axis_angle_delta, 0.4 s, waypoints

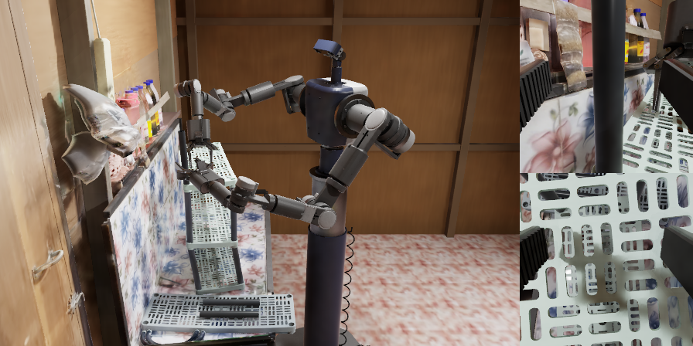R 579 -4 496, 7 46 -89, 97 -23 -4, 73. L 663 140 575, 26 -95 15, -97 -25 3, 72. Camera 943 1676 1097, -32 -88 -34, -94 34 0

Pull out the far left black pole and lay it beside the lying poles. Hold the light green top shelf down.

right position: -0.1 0.0 0.0; rotation: -0.17 0.46 -0.87 0.3; gripper: 7.5
left position: 0.2 -1.3 0.2; rotation: -0.61 -0.44 -0.66 0.5; gripper: 7.5
